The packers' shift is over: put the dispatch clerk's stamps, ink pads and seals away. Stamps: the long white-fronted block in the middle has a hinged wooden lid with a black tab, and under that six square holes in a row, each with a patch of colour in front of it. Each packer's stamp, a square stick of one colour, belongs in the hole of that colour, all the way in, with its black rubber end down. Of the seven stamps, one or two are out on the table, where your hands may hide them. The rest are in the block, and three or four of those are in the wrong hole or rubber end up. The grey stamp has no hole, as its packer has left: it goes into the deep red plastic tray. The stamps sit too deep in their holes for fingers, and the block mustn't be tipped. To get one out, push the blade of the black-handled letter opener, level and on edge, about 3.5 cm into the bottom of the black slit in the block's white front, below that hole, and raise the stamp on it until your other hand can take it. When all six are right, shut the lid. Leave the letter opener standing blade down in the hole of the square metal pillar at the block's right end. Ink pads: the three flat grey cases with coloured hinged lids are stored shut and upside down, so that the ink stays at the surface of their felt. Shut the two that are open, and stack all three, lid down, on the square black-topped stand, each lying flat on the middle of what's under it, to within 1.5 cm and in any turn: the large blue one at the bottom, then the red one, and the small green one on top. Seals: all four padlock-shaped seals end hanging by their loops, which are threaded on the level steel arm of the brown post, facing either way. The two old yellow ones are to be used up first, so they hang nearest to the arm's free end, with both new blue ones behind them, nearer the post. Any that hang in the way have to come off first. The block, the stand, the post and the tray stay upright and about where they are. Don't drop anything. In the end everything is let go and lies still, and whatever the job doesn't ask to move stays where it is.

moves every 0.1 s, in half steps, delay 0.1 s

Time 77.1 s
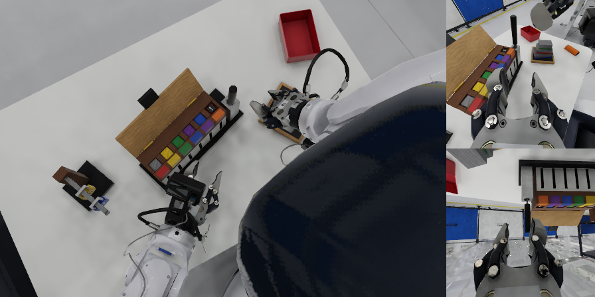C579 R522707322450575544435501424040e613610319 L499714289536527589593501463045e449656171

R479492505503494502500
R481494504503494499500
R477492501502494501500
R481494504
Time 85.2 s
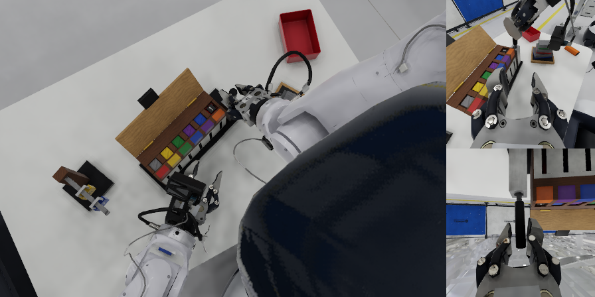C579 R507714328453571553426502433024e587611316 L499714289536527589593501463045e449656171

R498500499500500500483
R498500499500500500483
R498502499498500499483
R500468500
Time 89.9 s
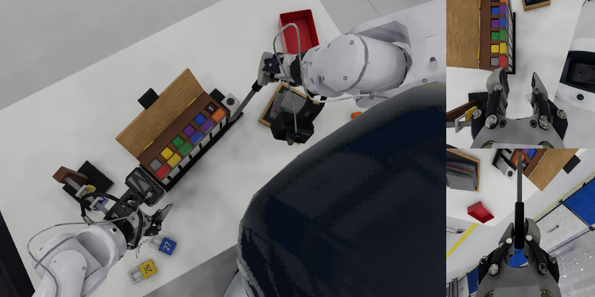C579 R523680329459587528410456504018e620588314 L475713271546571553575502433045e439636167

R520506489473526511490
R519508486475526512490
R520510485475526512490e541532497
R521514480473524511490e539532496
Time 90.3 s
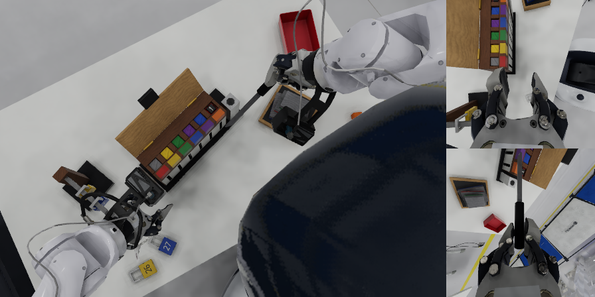C579 R527681327456588519417452529018e627592313 L475713271546571553575502433045e439636167

R519516476473524511490
R518518474473526511490
R518520474473526511490
R518522471473524511490
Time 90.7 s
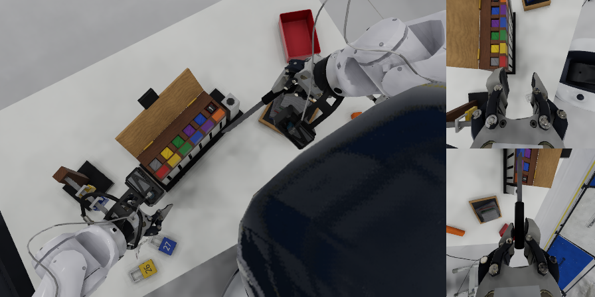C579 R531685323452587511429454553018e634597312 L475713271546571553575502433045e439636167

R515524467473524511490
R514528461472526510490
R513528460473526508490
R511530456474524509490
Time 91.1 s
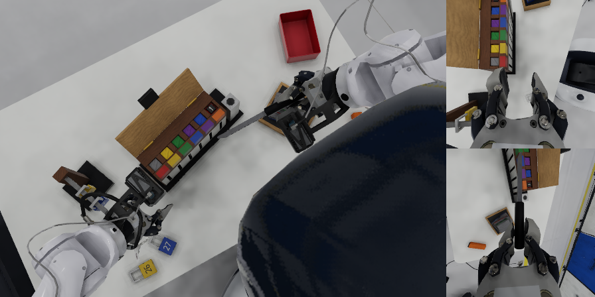C579 R534689317446584504445461574018e639602310 L475713272546571553575502433045e439636167

R509534452473524511490e519534494
R506538446472524510490
R505538443472524510490
R502538438472524510490
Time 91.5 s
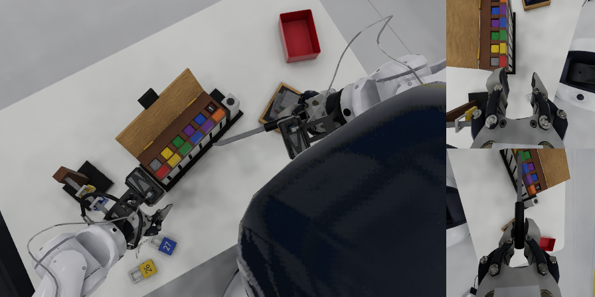C579 R535696309440580499463473589018e642608310 L475713272546571553575502433045e439636167

R501542435472524510490
R497544430472522510490
R494544428473522508490
R497530447482512505490
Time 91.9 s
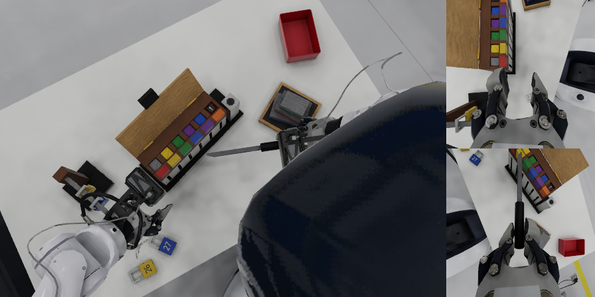C579 R534704298433574497483489598018e641613311 L475713272546571553575502433045e439636167

R493528447482510505490
R488534443480518508490
R493532444482512505490e483544503
R491534443482512505490e483550500
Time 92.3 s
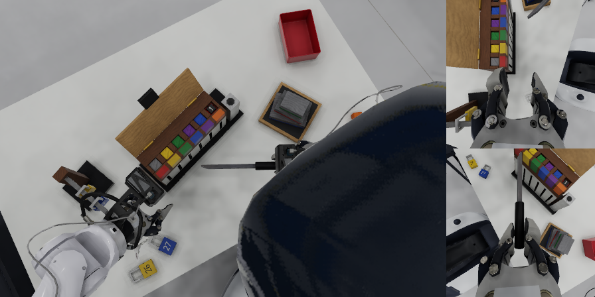C579 R533710287429570495494501600018e636620312 L475713272546571553575502433045e439636167

R484536443480518508490
R489536439479514505490
R485536441482514505490
R479538439480518508490
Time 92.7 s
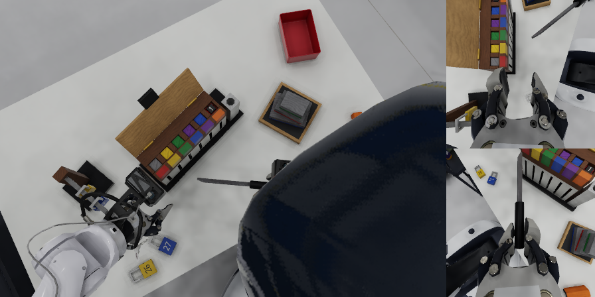C579 R529717277424565497508514599018e631631312 L475713272546571553575502433045e439636167

R483534440481514506490
R484536443479514505490
R475538441477518509490
R482534449482516505490
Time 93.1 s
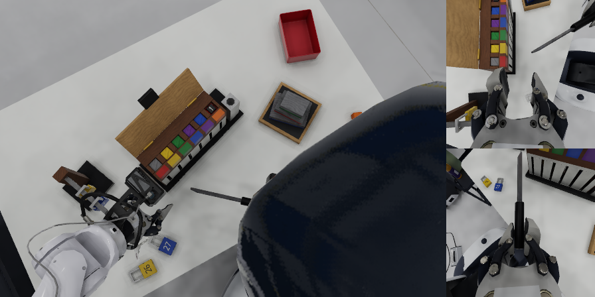C579 R525724267421561497517527595018e626642309 L475713272546571553575502433045e439636167

R479534449481516506490
R469536450476520510490
R481530458482514505490e497556459
R478530461481516506490e497554454
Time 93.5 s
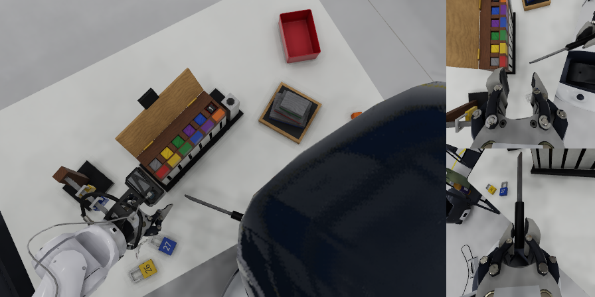C579 R520731257417556500528542587018e622656301 L475713272546571553575502433045e439636167

R467536463476522510490
R463540465472524510490
R463536477472524510490
R477520487484514506490
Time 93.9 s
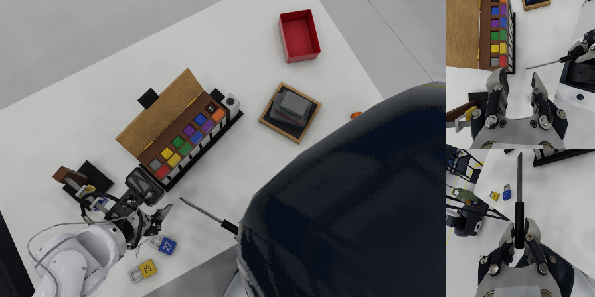C579 R514738253414551504537557574018e621665293 L475713272546571553575502433045e439636167

R482518495487514505490
R474516502483518507490
R474518502484516506490
R484508499489508505490
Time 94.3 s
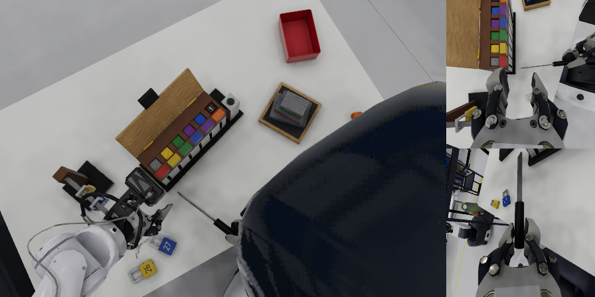C579 R509742252413548508542566562018e619671287 L475713272546571553575502433045e439636167

R487506501492506504490
R488506504492508504490
R486506503492508504490
R486506503491508503490
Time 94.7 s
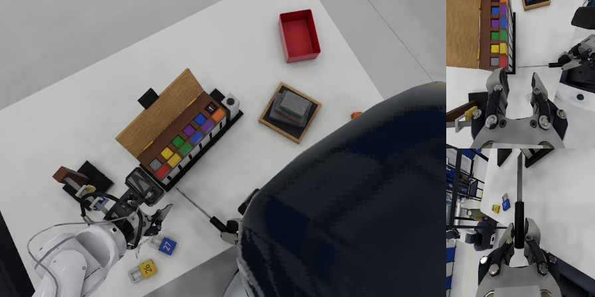C579 R506744253412546511544571555018e618673283 L475713272546571553575502433045e439636167

R486506503491508503490e499512480
R486504503492508504490e499512480
R491506499493506503490
R496502499
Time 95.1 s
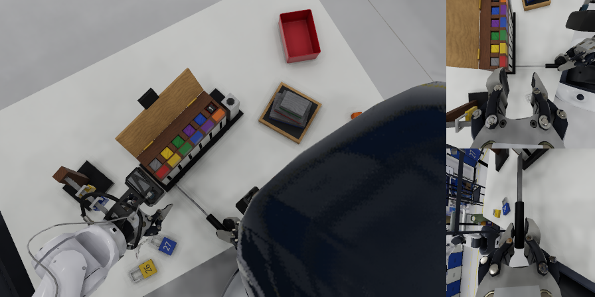C579 R504745254412545513545574549018e617675281 L475713272546571553575502433045e439636167

R496498499
R497496498
R497496498
R498496499
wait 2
R496508502490498510490
R493516507483498517490
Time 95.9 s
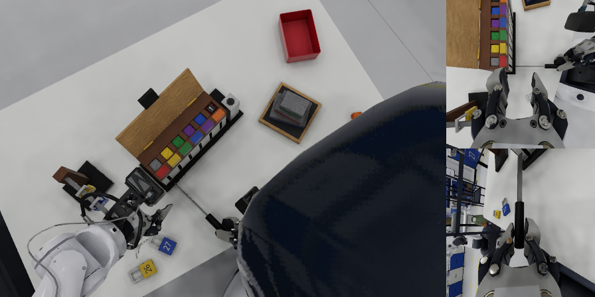C579 R503745254411543512543577547018e617675280 L475713272546571553575502433045e439636167

R500526514485500511490
R498514511492500504490
R495506507
R494500505
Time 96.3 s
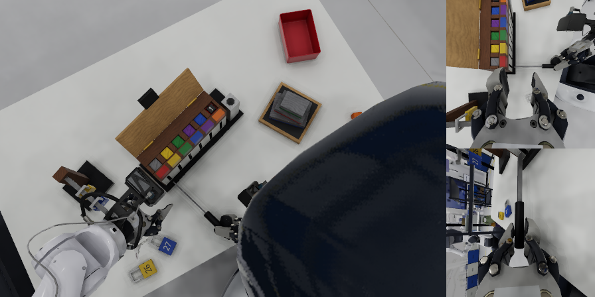C579 R502748256408538508538584540018e616675280 L475713272546571553575502433045e439636167

R493500507
R493500507
R494500505
R493500507
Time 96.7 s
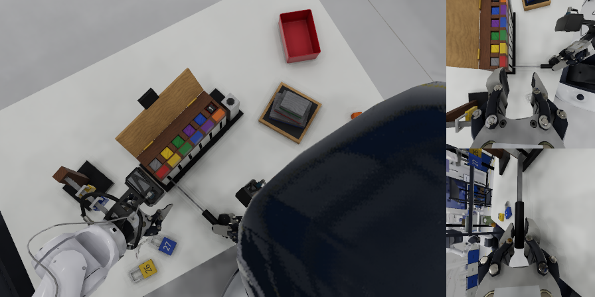C579 R501748256408538508538584540018e616675280 L475713272546571553575502433045e439636167

R492500509
R493500507
R496500502
hold
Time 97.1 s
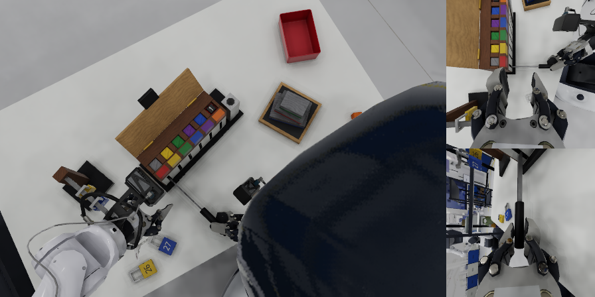C579 R500748258408538508538584540018e615675280 L475713272546571553575502433045e440636167

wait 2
R480498518498500503490 L493500524507502493500
R462496534497500505490 L486500549515502486500
R470472530510500514490 L482504561516498484500
R486450513520500524490 L482506561516498484500
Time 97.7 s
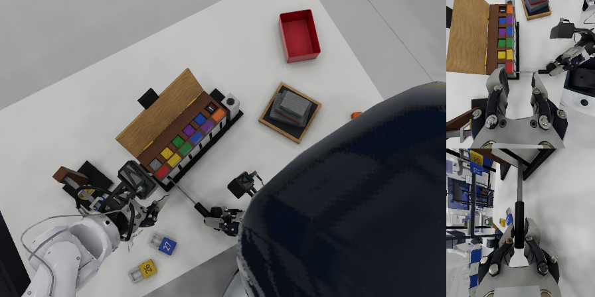C579 R496747261406534508534585540018e613675281 L473712278551564558574502433045e440639171

R499470497511500515490 L482508561519500484500
R505494496 L482510561519500484500
L487532540510500490500
L492550522503500495500
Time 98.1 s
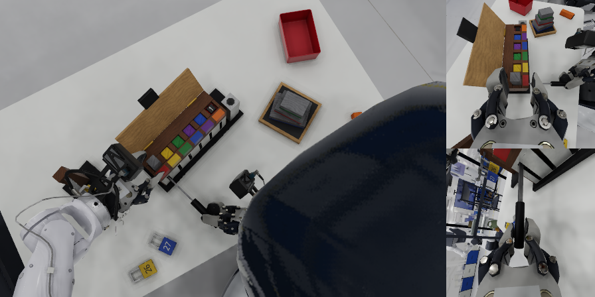C579 R495742262404526510528585546018e612675281 L470714290558550565574502433045e442645180

L500536507501500498460
L504516501500500500460
L503502499501500498467
L503502499501500498479
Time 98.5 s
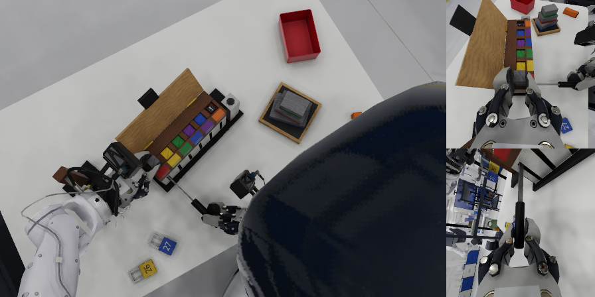C579 R495742262404526510527585546018e613675281 L469719292558548566574502433022e444649185

L503502499500500500479
L503502499500500500479
L503476499
L503450499
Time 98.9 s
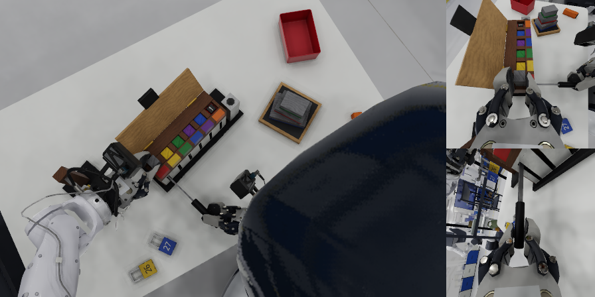C579 R495742262404526510527585546018e613675281 L469718291558549566575501433022e444648184

R512500486 L503432502
R523500477499500497490 L503438502
R528504473 L502450501
R521506483e520502489 L502464501
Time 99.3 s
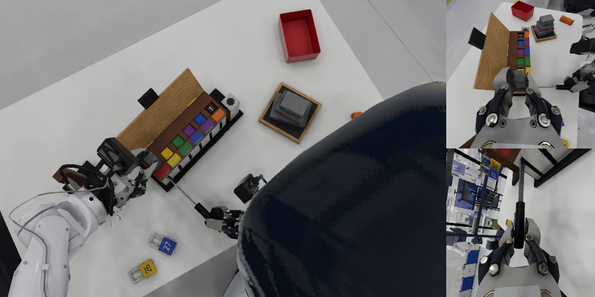C579 R497741259404526510527585546018e615675280 L469708292558548566575501433022e442644181

R520508485498500496490e520504489 L500482500
R519508486 L500492500
R518506488 L500496500
R516506491 L500496500
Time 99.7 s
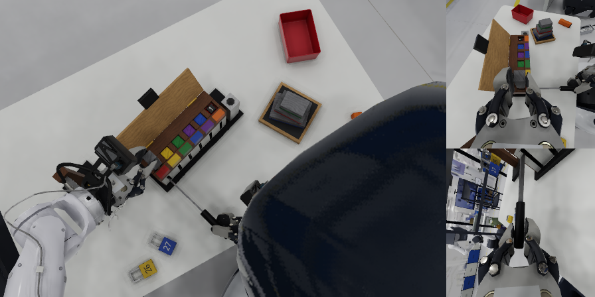C579 R501741256404526510528585545018e618676279 L469705292558548566574502433022e441643180

R514508490 L500496500e495486504
R513508492498500496490 L500496500e494486505
R515508493
R513506495
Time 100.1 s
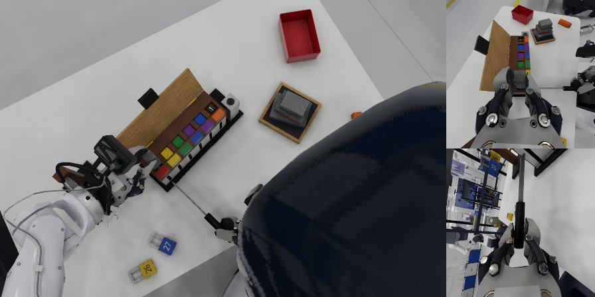C579 R503741254404527509528585544018e619675278 L469705292558548566574502433022e440641180

R509508497
R504506501
R503506502
R503506502
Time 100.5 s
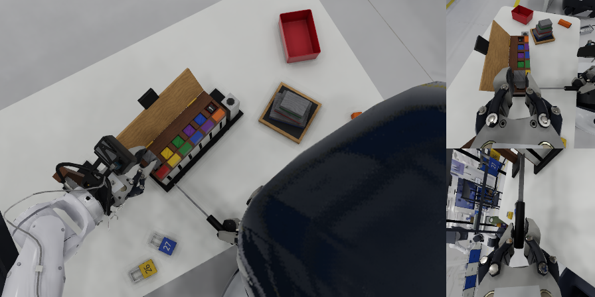C579 R504742253404527509528585544018e620675278 L469705292558548566574502433022e440641180

R502506501
R502506501
R502504501
R502504501
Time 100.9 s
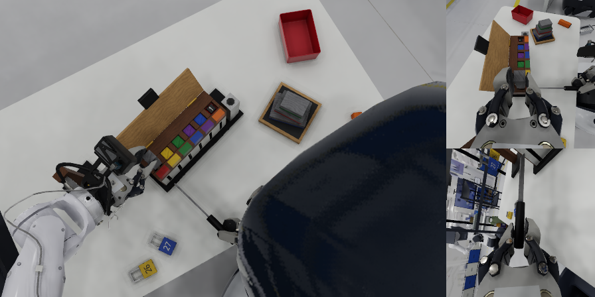C579 R504742253404528509529585544018e620675278 L469705292558548566574502433022e440641180

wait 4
R516504519499500497490 L512494482495508514490
R532506539496500495490 L523490463493516527490
R540504554496500495490 L530484457496520531490
R539500556498500496490 L530486457496520531490
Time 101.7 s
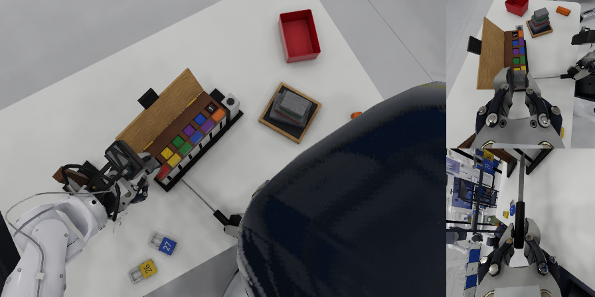C579 R509744258405531508532585542018e624673281 L472704287556557560569509428022e439638177

R539502556498502496490 L531486458494520530490
R540502554495502497490 L531486458494520530490
R540502554495500497490 L530492460496522531490
R539502556498500496490e536476511 L527496460496522531490
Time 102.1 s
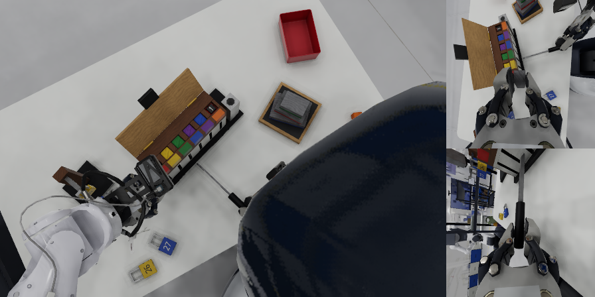C579 R518745268406535508535585539018e630668285 L477702278549572550554520418022e438633173

R521498536e525488503 L526502462494520530490
R506496512 L525508464494520530490
R498496496 L524516468494522530490
R498496499 L521522473494522530490
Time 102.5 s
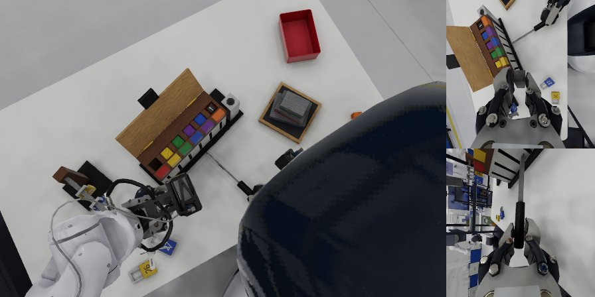C579 R522746274407536508536585539018e634666287 L481704270537584540537526411022e437631173

R498496499 L521526476494520530490
R498496499 L520530475494520533490
L523530474493522532490
L523530474494522530490e500498539
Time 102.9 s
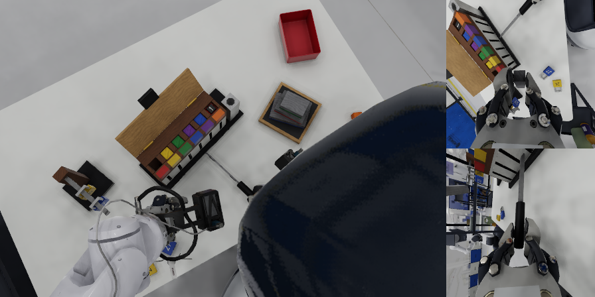C579 R522745274407536508536585539018e634666287 L484710264519593531515528405022e437632178

L520530478494522530490e500496542
L517534475493522532490
L516540480494522530490
L516548480494522530490
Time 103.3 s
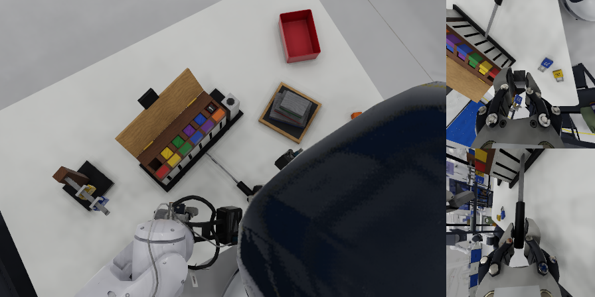C579 R522745274407536508536585539018e634666287 L486717260501597526494526403022e439634187

L514556483491520530490
L512562486491520530490e521520568
L507566490494520530490e526520569
L501568491493520532490
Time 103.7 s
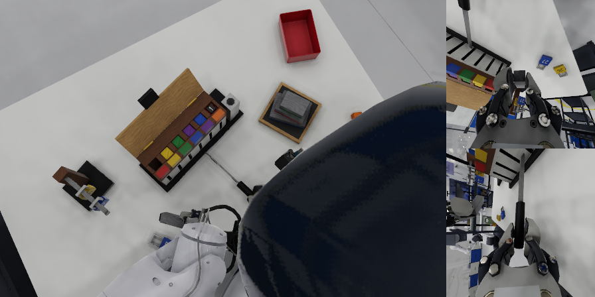C579 R522745274407536508536585539018e634666287 L488727257485596522478519404022e442638197

L501568491492518529490
L505568493492518529490
L502568494494518530490e548528565
L505570493493518527490e554526566
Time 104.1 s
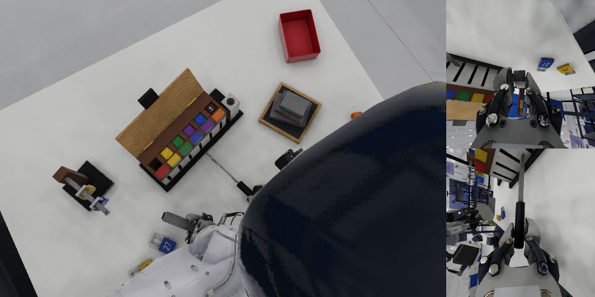C579 R522745274407536508536585539018e634666287 L488741256467592521463508407022e449645208

L498562496495514521490
L498552499498508513490
L498540499498504506490
L500524500e517500521
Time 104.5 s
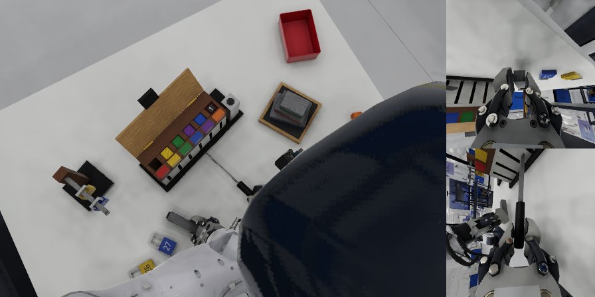C579 R522745274407536508536585539018e634666287 L488752255458588522455501411022e457650217

L499512502e513492524
L499504504501502503519
L499502502501500503519
L499502502502500501516
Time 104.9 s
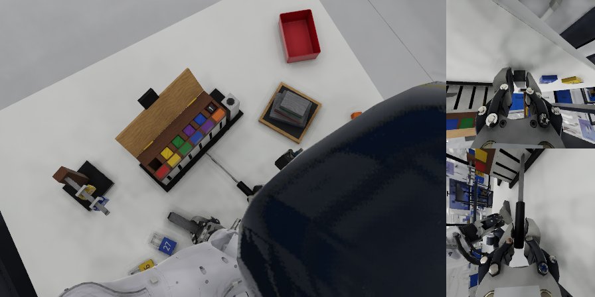C579 R522745274407536508536585539018e634666287 L488754255457588522455500411029e459649219

L502502501500500500507
hold
hold
hold
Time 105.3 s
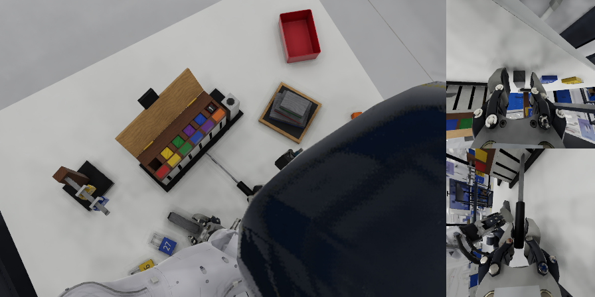C579 R522745274407536508536585539018e634666287 L488755255457588522455500411040e459649219

hold
L501488503
L499480502
L501478503
L500482500
L500484500e499476516
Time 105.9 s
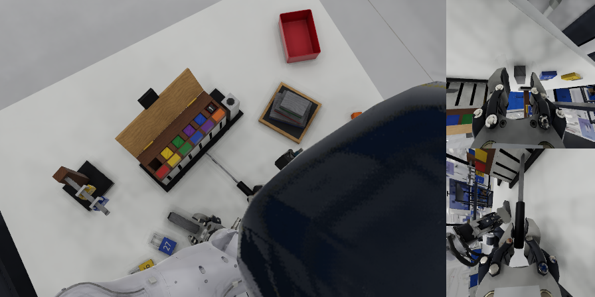C579 R522745274407536508536585539018e634666287 L489752255457588522455500411040e459648220

L497484501e499472519
L498484503
L500488500
L501494498
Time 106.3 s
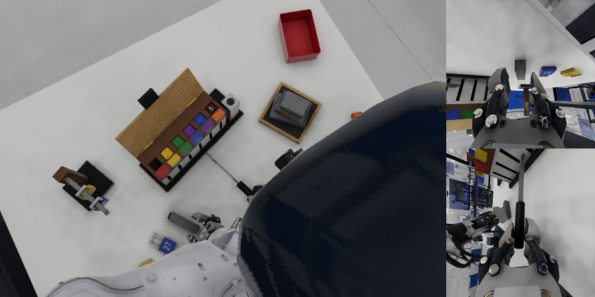C579 R522745274407536508536585539018e634666287 L488749256457588522455500411040e458644222

hold
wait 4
L499488512504490488500
L501478523505480475500
L499468533508474471500
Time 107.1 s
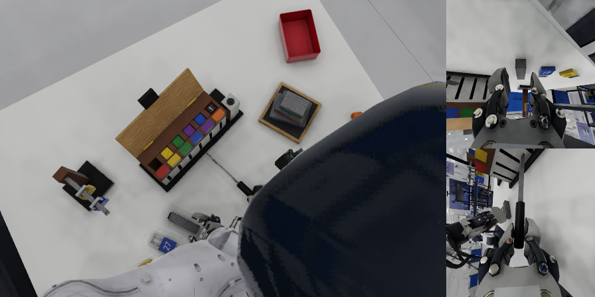C579 R522745274407536508536585539018e634666287 L489747256462590520459503409040e456642220

L502468533508474471500
L503470534507476468500
L502470533507476468500
L499468533508474471500
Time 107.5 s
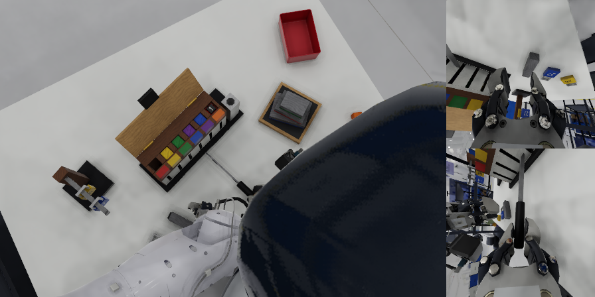C579 R522745274407536508536585539018e634666287 L490741263482596519481516403040e449637214

L502468533508474471500
L501468534508474471500
L499470533506474470500
L499470533506474470500
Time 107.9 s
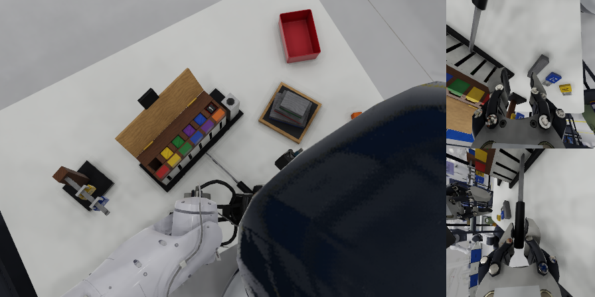C579 R522745274407536508536585539018e634666287 L491736268497598521501521402040e445634208

L496470534508474471500
L498470535508474471500
L496470534507474473500
L497472532507476473500
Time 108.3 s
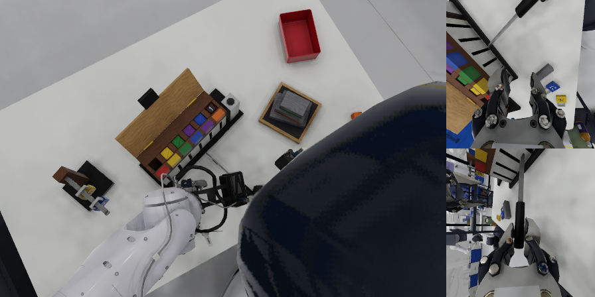C579 R522745274407536508536585539018e634666287 L492729275516595527527522406040e442633201

L497472532506474470500e493512468
L497472532506474470500e494514469
L497472532508474471500
L497472532508474471500
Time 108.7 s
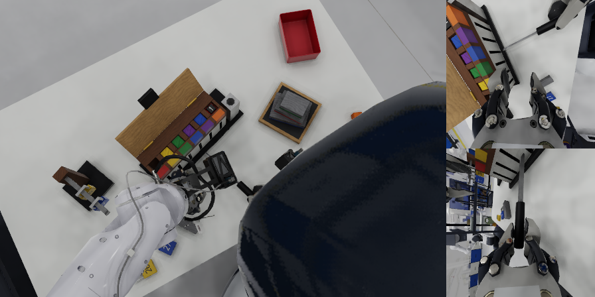C579 R522745274407536508536585539018e634666287 L492723280529589534545519413040e440635196

L497472529506474470500
L496472531506474470500
L496472531505474472500
L496472531505474472500
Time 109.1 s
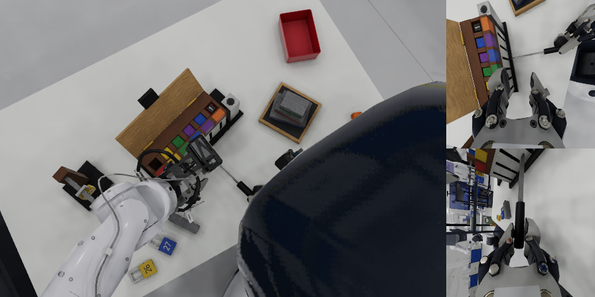C579 R522745274407536508536585539018e634666287 L493717287541580544564510424040e440636192

L497472532508476471500
L495486518504486483500
L495498504
hold
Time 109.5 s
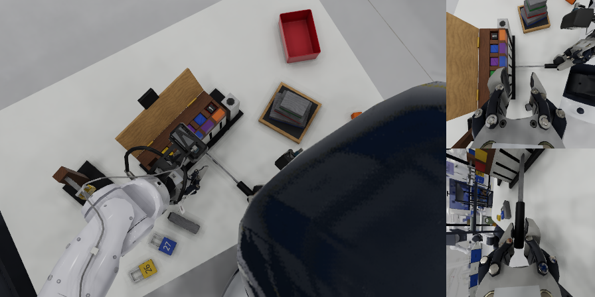C579 R522745274407536508536585539018e634666287 L493713291546571552574501433040e440637190

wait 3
R495510507502500501490
R491518513504498501490
R491522516506498499490
R492514512
